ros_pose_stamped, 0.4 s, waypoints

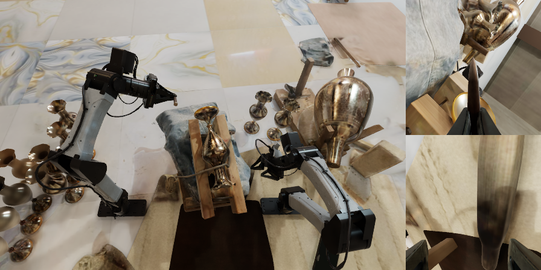R 129 -235 118, 8 59 -81, -32 -75 -58, 62. L 295 109 401, 11 -88 -46, 50 -35 79, 8. Camera -183 14 942, 51 -1 -86, -1 -100 1
right_pose: {position: {x: 0.1295, y: -0.2350, z: 0.1178}, orientation: {x: -0.936, y: 0.165, z: 0.014, w: 0.311}}
right_gripper: {position: 0.0618}
left_pose: {position: {x: 0.2948, y: 0.1095, z: 0.4012}, orientation: {x: 0.817, y: 0.252, z: -0.091, w: 0.511}}
left_gripper: {position: 0.0084}

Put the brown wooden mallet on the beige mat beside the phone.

right_pose: {position: {x: 0.1199, y: -0.2355, z: 0.0883}, orientation: {x: -0.949, y: 0.170, z: 0.047, w: 0.263}}
right_gripper: {position: 0.0614}
left_pose: {position: {x: 0.2603, y: 0.0945, z: 0.4434}, orientation: {x: 0.780, y: 0.269, z: -0.162, w: 0.541}}
left_gripper: {position: 0.0000}
